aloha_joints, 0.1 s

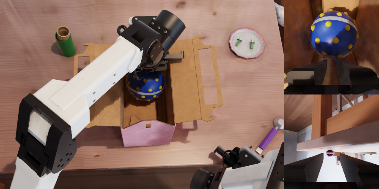R joints 60 101 22 -34 58 117, 180 -275 16, 63 -59 -51, 69 72 1, 34. L joints -43 128 117 -61 -15 -39, 409 -2 119, 37 0 -93, 0 100 -1, 18. Camera -2 29 885, 39 -2 -92, -4 -100 0
[-0.743, 2.236, 2.048, -1.070, -0.265, -0.684, 0.20, 1.043, 1.769, 0.376, -0.591, 1.009, 2.038, 0.38]

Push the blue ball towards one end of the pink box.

[-0.741, 2.257, 2.039, -1.116, -0.246, -0.688, 0.21, 1.035, 1.757, 0.362, -0.611, 1.060, 2.044, 0.40]
